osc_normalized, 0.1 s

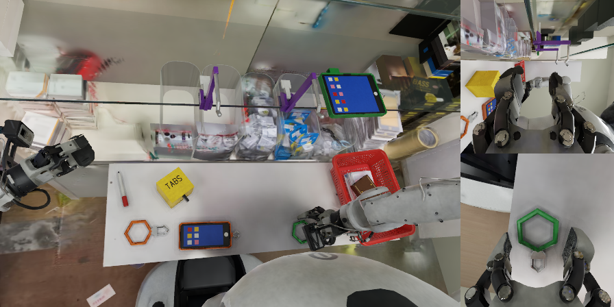R 197 -238 22, -11 42 -90, 97 25 -1, 84. L 383 364 242, 57 -82 0, 0 0 100, 36. Camera 139 197 855, 34 -23 -91, -7 -97 22

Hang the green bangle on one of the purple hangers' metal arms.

[0.003, 0.000, -0.015, 0.000, 0.000, 0.000, -0.38, 0.000, 0.000, 0.000, 0.000, 0.000, 0.000, 0.38]
